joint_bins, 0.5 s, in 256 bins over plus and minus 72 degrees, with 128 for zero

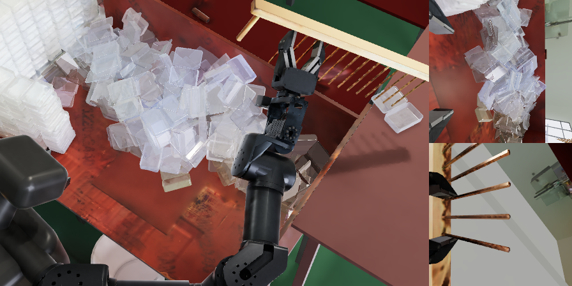R joints -81 -44 74 -79 70 24 -6, 706 -200 618, 77 38 52, -61 66 43, 61. L joints 72 13 7 -150 10 5 -1, 248 233 152, 94 -14 -31, -15 -99 -1, 107. Camera -42 -631 1457, 41 38 -83, 69 -73 0

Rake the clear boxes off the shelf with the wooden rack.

125 140 128 159 124 120 109 46 128 128 128 128 128 128 128 255
